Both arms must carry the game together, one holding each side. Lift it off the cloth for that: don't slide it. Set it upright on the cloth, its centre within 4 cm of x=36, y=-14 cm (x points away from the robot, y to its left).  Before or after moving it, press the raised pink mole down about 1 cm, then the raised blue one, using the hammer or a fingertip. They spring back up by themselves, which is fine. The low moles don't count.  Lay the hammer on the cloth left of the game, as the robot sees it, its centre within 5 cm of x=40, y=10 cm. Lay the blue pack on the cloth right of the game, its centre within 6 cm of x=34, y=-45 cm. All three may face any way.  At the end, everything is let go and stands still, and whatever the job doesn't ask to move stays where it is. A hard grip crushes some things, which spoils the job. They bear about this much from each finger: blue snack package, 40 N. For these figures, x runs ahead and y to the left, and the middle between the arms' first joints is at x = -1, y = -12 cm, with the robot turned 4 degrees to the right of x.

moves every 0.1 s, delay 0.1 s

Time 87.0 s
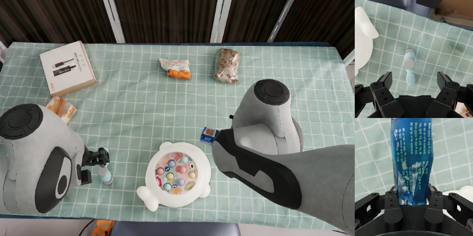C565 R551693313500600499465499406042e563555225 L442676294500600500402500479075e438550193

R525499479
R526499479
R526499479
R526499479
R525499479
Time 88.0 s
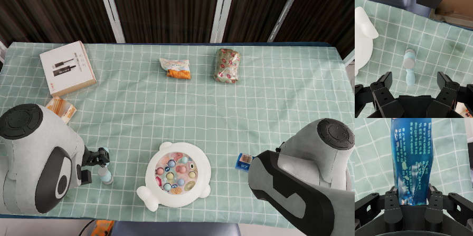C565 R578695291499600499465499406042e559551212 L442676294500600500402500479075e438550193

R507518494
R504515498
R502513500
R501516499
R502513499
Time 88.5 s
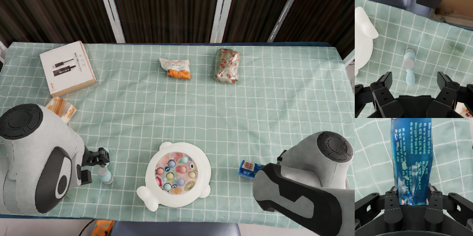C565 R580704289499600500465499406042e566553218 L442676294500600500402500479075e438550193

R502506500
R501505501
R501507501
R500509500
R500508500
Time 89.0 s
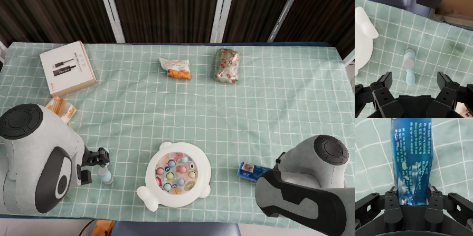C565 R581708288499600500465499406042e571554222 L442676294500600500402500479075e438550193

R500506501
R500504501
R500502500
hold
hold
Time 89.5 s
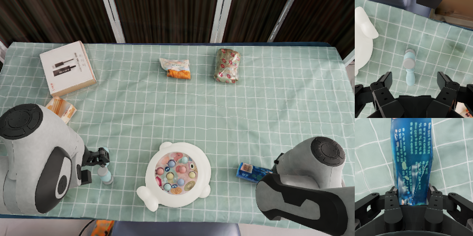C565 R581711289499600500465499406042e573556225 L442676294500600500402500479075e438550193

hold
R500500500500500499533
R500500500500500499533
R500499500500500500533
R500499500500500500526
R500485500500500500517
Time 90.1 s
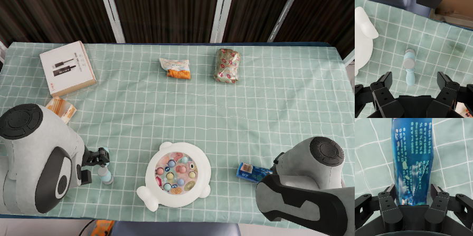C565 R581711289500600500465500406062e571555223 L442676294500600500402500479075e438550193

R500471499500500500508
R500454499
R498449498
R497455499
R499462499
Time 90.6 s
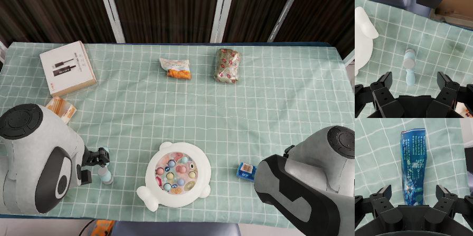C565 R581692289501600500465500406075e557550208 L442676294500600500402500479075e438550193

R500474500
R500479500
R498490500
R498497500
hold
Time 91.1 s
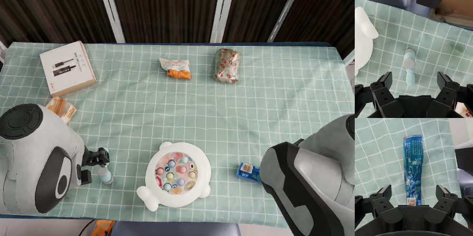C565 R581680289500600500465500406075e548550198 L442676294500600500402500479075e438550193

hold
hold
hold
hold
hold
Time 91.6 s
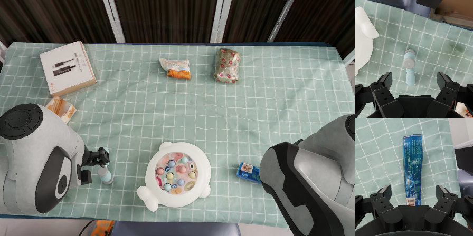C565 R581681289500600500465500406075e549550198 L442676294500600500402500479075e438550193

hold
hold
hold
hold
hold
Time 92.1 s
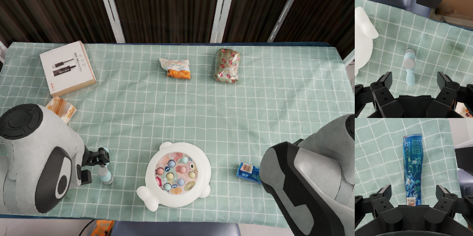C565 R581681289500600500465500406075e549550198 L442676294500600500402500479075e438550193

hold
hold
hold
hold
hold
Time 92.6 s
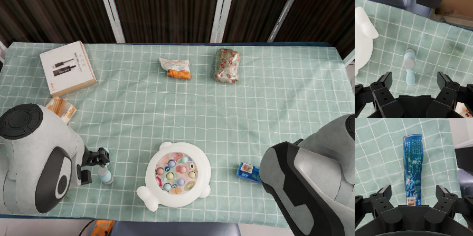C565 R581681289500600500465500406075e549550198 L442676294500600500402500479075e438550193

done
